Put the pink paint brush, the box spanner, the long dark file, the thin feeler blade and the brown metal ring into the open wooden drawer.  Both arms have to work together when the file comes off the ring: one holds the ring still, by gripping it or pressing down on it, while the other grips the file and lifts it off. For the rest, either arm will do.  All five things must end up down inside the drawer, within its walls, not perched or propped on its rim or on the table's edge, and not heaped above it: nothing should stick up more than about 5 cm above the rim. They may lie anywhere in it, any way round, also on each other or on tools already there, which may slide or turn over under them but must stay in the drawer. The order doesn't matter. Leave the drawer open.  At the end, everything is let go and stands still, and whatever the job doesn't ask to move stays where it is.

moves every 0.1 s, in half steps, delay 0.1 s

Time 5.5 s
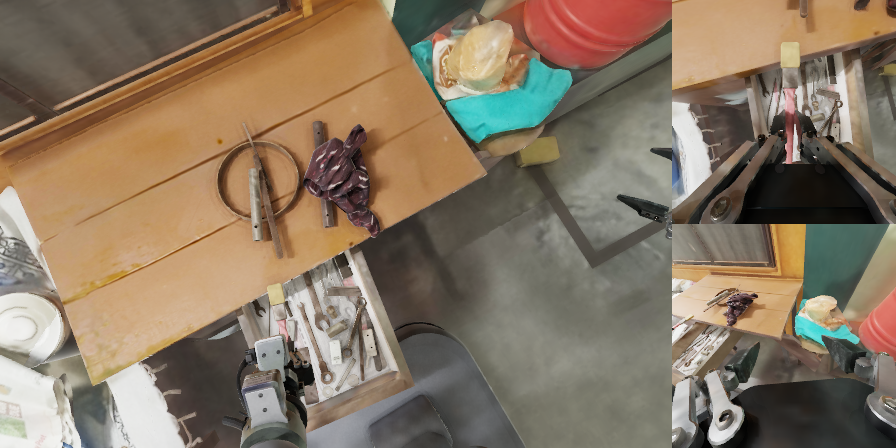C580 R605635295438560551564501577089e668596166 L480685230490590542598501521014e410589160

L507640479502500501490e515592497
L498612487e514580491
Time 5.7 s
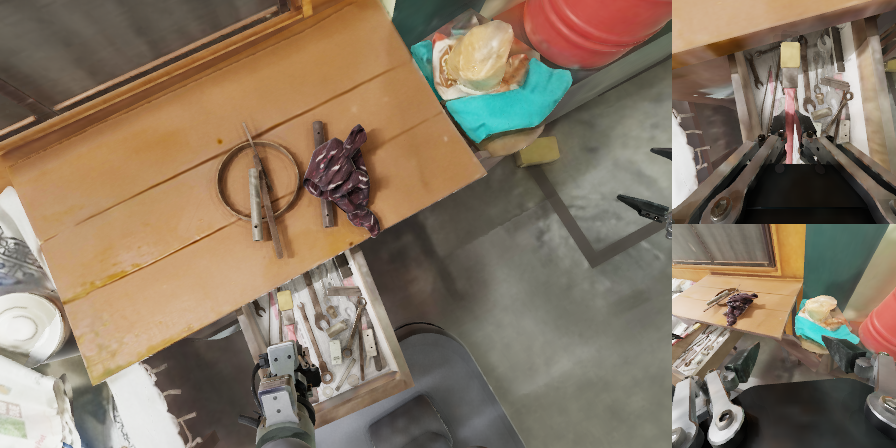C580 R605635295438560551564501577089e668596166 L480698229490589544598501520014e411597160

L501588485
L498556499
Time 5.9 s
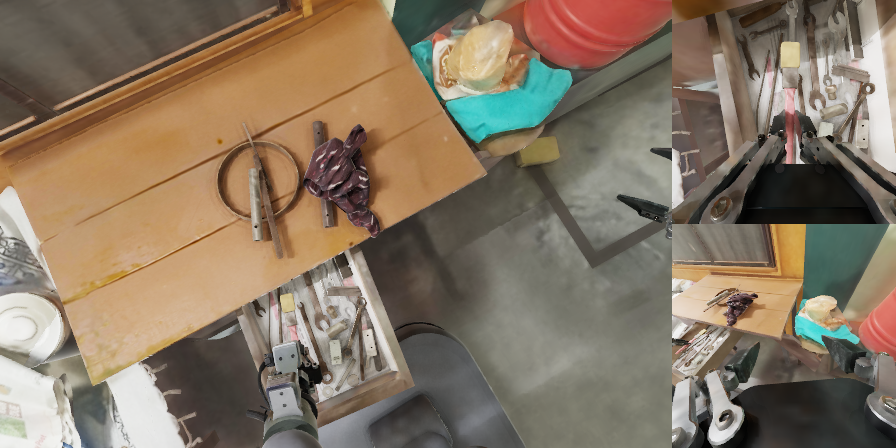C580 R605635295438560551564501577089e668596166 L481707227490590543598501521014e412603160

L497546496
L498524499
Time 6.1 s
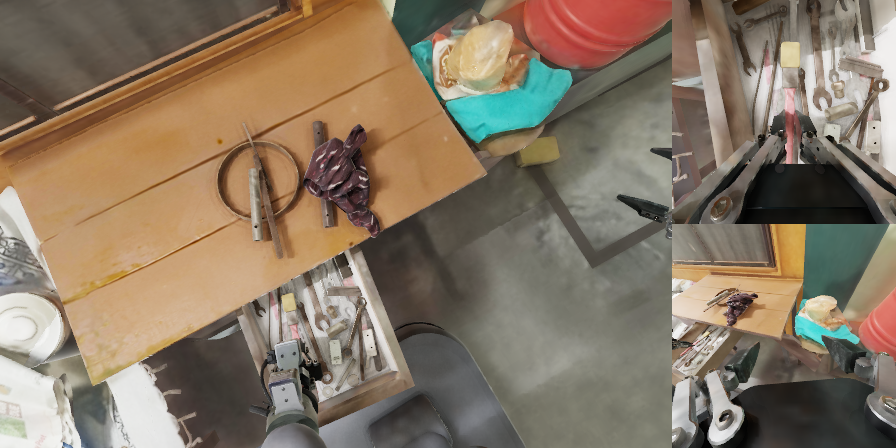C580 R605635295438560551564501577089e668596166 L481711227490590542598501521014e413605161

L499510497
hold
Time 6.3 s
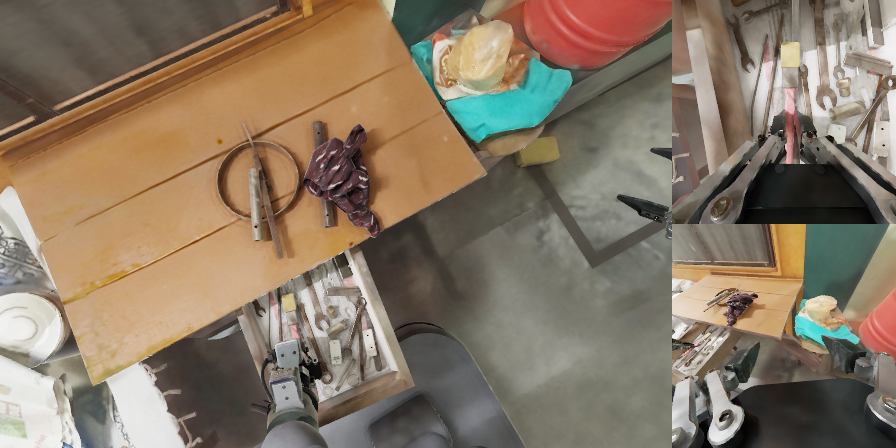C580 R605635295438560551564501577089e668596166 L480712227490590542598501521014e413606161

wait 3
L500502500502500501514
L500502500502500501514
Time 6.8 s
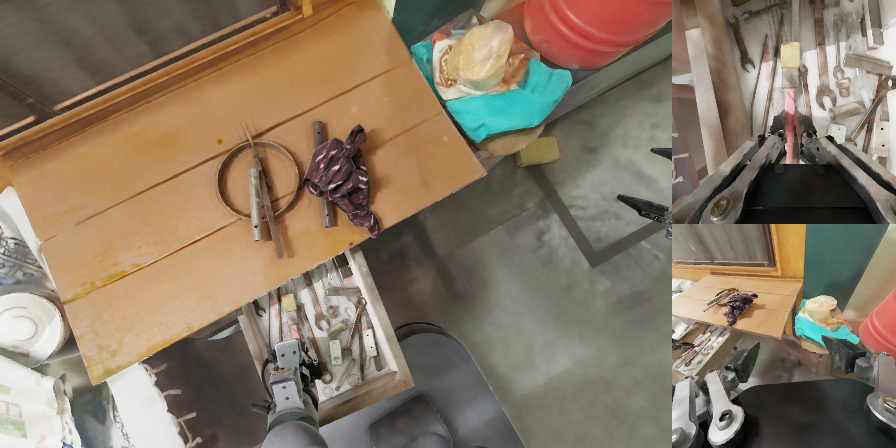C580 R605635295438560551564501577089e668596166 L480712227490590543598501521015e413606161

L501502498500500500512
L500498500500500500505
